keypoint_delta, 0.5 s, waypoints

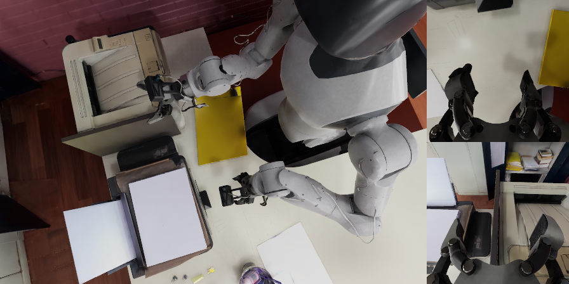R -224 806 300, -93 25 -28, -30 -3 95, 117. L 94 1052 49, -38 92 -9, -22 1 98, 76. Camera 1193, 0 98 22, 100 0 0

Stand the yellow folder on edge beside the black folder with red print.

R568478529516458476488459475 L537451437495499522496498480
